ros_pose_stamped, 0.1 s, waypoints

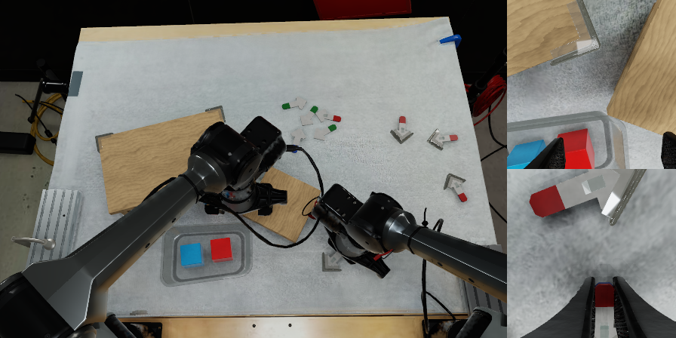R 165 -107 21, -1 1 -100, -73 -69 0, 12. L 226 84 106, 1 -2 -100, -5 -100 2, 60. Camera 18 48 837, 36 2 -93, -1 -100 -2
right_pose: {position: {x: 0.1650, y: -0.1066, z: 0.0207}, orientation: {x: -0.918, y: 0.397, z: 0.009, w: 0.004}}
right_gripper: {position: 0.0115}
left_pose: {position: {x: 0.2259, y: 0.0839, z: 0.1058}, orientation: {x: 1.000, y: -0.023, z: 0.005, w: 0.009}}
left_gripper: {position: 0.0598}

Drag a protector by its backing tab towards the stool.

right_pose: {position: {x: 0.1666, y: -0.1079, z: 0.0180}, orientation: {x: -0.919, y: 0.395, z: 0.001, w: 0.003}}
right_gripper: {position: 0.0000}
left_pose: {position: {x: 0.2229, y: 0.0781, z: 0.1009}, orientation: {x: 0.999, y: -0.034, z: 0.001, w: 0.002}}
left_gripper: {position: 0.0596}
